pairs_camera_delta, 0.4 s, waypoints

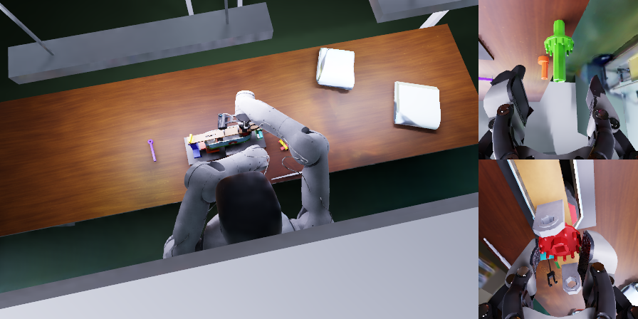R 27 -161 1315, 1 21 98, 1 -98 21, 44. L -45 97 1318, -46 40 79, 40 89 -21, 64. Camera 1425, -1 -23 -97

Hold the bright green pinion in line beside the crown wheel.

R: position x=+1 y=+3 z=+11 rotation rx=-0.2 ry=+0.1 rz=+0.1 grip=-16 | L: position x=+0 y=+0 z=+0 rotation rx=+0.4 ry=+0.0 rz=+0.2 grip=+1
